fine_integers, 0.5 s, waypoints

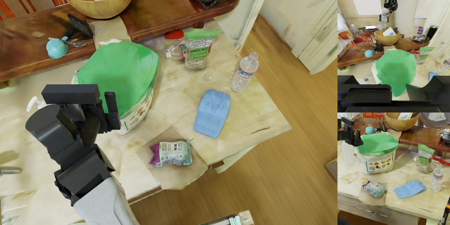R 439 104 277, 91 -22 -36, -24 -97 -1, 73. Camera 150 1 769, 42 -12 -90, -26 -97 0
43943,10384,27660,24687,-3084,16996,7330

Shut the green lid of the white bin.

43943,10384,27460,24779,-2948,16786,7344
